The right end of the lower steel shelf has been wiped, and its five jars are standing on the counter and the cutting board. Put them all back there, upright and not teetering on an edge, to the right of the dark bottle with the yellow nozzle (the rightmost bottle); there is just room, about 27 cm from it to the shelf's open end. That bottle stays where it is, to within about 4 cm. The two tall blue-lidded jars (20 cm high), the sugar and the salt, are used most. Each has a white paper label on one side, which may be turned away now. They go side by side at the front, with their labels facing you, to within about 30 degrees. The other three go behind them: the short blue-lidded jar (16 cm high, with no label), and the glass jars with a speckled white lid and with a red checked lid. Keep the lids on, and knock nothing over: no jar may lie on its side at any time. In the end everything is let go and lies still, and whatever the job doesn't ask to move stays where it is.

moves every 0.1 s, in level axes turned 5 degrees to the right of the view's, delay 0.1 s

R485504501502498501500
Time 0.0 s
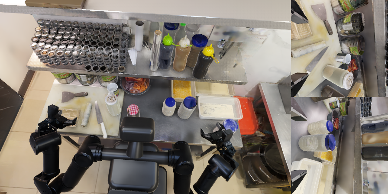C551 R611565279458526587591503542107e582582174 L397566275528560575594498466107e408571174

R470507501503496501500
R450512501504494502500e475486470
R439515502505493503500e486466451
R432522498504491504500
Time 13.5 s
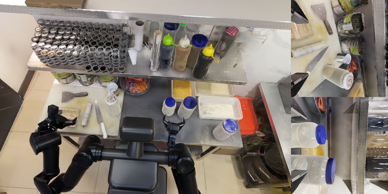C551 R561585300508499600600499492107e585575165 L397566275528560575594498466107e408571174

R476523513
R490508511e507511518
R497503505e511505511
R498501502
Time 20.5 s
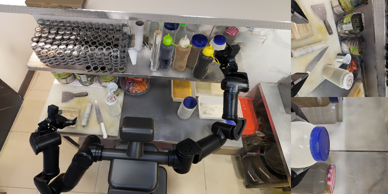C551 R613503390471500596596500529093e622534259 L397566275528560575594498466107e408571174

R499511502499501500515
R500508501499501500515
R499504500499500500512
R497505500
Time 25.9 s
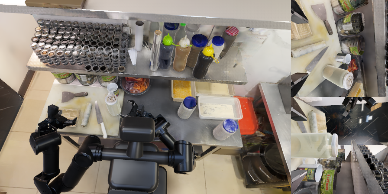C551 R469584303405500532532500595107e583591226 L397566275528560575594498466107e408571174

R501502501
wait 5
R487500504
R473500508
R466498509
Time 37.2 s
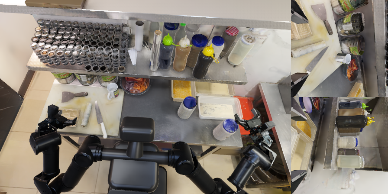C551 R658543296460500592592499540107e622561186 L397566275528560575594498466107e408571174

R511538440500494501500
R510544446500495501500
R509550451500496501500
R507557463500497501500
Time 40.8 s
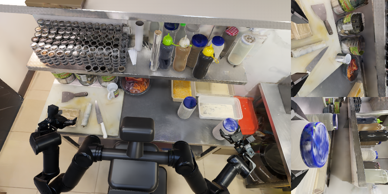C551 R648580289449500586586502551098e610573186 L397566275528560575594498466107e408571174

R503451512500511498490
R502443515500514499490
R503439518501516499490
R501436522501516498490
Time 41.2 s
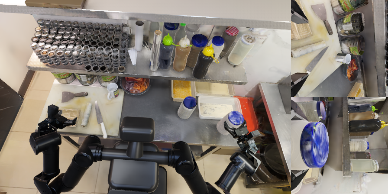C551 R651561295465500594594502535098e611570182 L397566275528560575594498466107e408571174

R501437525501516498490
R500435527501516497490e515497520
R501434528501516497490e520496529
R501431529502516497490
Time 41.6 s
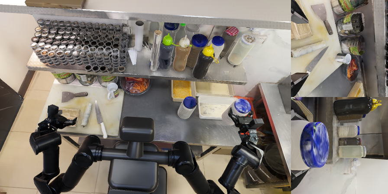C551 R653539305491502600600503509098e616568186 L397566275528560575594498466107e408571174

R500431529502516497490
R500431528503516497490
R501430528503516497490
R500432528502516498490
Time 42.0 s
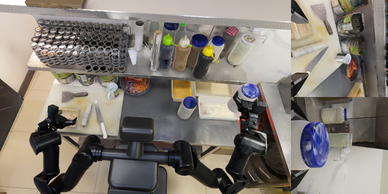C551 R655515317516502599599501484098e626561201 L397566275528560575594498466107e408571174

R503433528502516498490
R503444523502513498490
R502455518501510498490
R502476509500505499490
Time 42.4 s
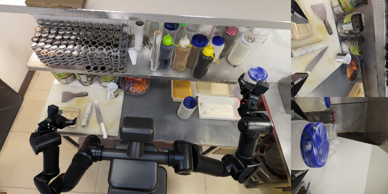C551 R656493327537501593593500463098e635546216 L397566275528560575594498466107e408571174

R502489502
R503497500
R502498500
R501498499
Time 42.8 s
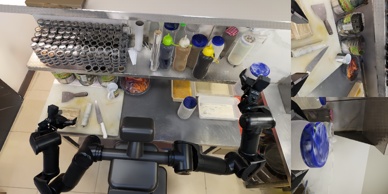C551 R656489328539501592592500461098e637540218 L397566275528560575594498466107e408571174

R501498499
R501498499
R501498499
R501498500
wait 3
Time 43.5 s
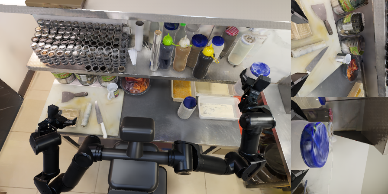C551 R657488328539501592592500461098e637539218 L397566275528560575594498466107e408571174

hold
R501498514500505500490
R502496528500509500490
R500499546499512499490
R502501557499515499490
R502510559497515499490
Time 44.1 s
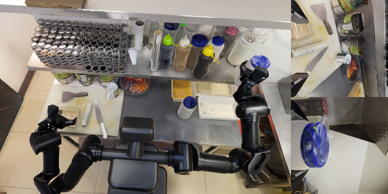C551 R658486341552499585585503448098e638525222 L397566275528560575594498466107e408571174

R505516556496516497490
R504521542495513496490
R500524531495508496490
R501524517497504498490
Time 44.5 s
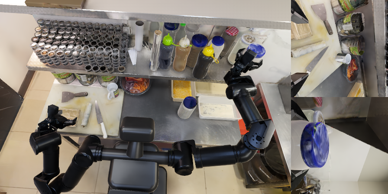C551 R659489360567499574574502433098e633495233 L397566275528560575594498466107e408571174

R501518508
R501513502499501500514
R502506500499501500510
R501503500499500500508
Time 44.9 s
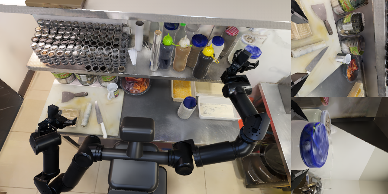C551 R659494363569499572572500431101e631494237 L397566275528560575594498466107e408571174

R501505500
R502505500
R502505500
R502506500
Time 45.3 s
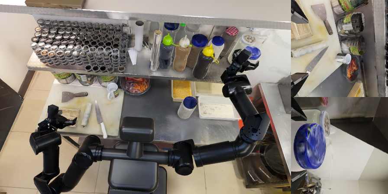C551 R659494363569499572572500431107e631494237 L397566275528560575594498466107e408571174

R501505500
R501504500
R501503500
R501502500
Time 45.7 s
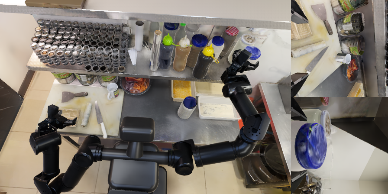C551 R659494363569500572572500431107e631494237 L397566275528560575594498466107e408571174

hold
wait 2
R490500489
R480499479
R470499473
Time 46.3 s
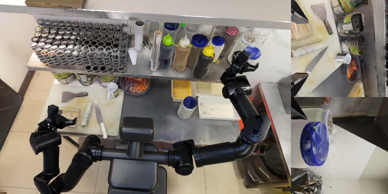C551 R658496360570500571571499430107e632496236 L397566275528560575594498466107e408571174

R468501471502500501500
R465517467502502501500
R461531463501504500500
R457541461500504501500
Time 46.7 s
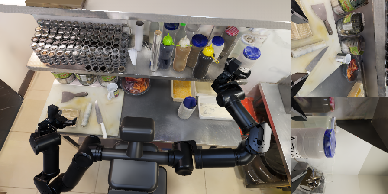C551 R647500347573499568568500427107e637504229 L397566275528560575594498466107e408571174

R455542462500504501500
R464536471499499501500
R477526484499495500500
R487514490500497502500
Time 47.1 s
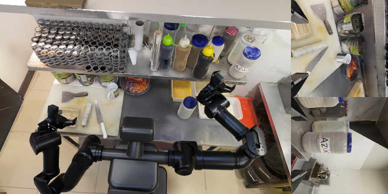C551 R633515334575500566566499425107e639514226 L397566275528560575594498466107e408571174

R490507495499500502500
R492499496501506500500e434334542
R477514483502509499500e364288589
R458540473500511499500e304283632
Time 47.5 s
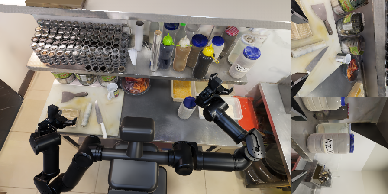C551 R631516332574500567567501426107e639521224 L397566275528560575594498466107e408571174

R439557463500514500500e266290657
R429561463496514501500e258291662
R421558472496514505500e254274674
R406539492499510510500e257224692
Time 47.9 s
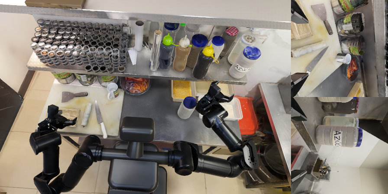C551 R635527323578498562562492422107e633542219 L397566275528560575594498466107e408571174

R399520507500504511500e277166697
R408502514502500511500e309112688
R429489514503497509500e353068666
R461485509504496506500e406038635
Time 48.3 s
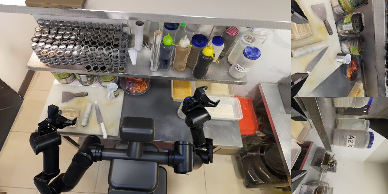C551 R617537321583504555556492417107e599583233 L397566275528560575594498466107e408571174

R491490502503499502500e444027611
R499495500e455026603
R499497499e456026602
R500497499e456026601
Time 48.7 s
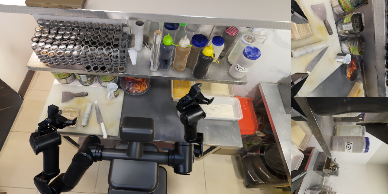C551 R611535323582506557558496418107e588585240 L397566275528560575594498466107e408571174

R500497500e457026601
R500498500e457026601
Re456027601
Re456027600
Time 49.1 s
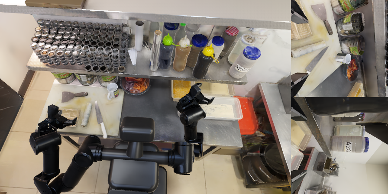C551 R611534322582505557557496418107e588586239 L397566275528560575594498466107e408571174

Re456027600
R488507493501496500500
R476514486502493500500
R464526478501489499500e491518449
R457533474501486499500e493516434
R452540471500485500500
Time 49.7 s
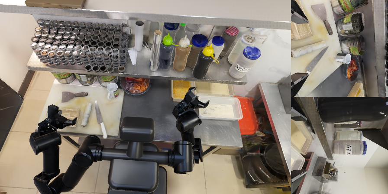C551 R601539317575501566566500425107e589589228 L397566275528560575594498466107e408571174

R453542472499485499500
R458548475498488499500
R463553477497490499500e506488436
R470560483496494499500e494490445
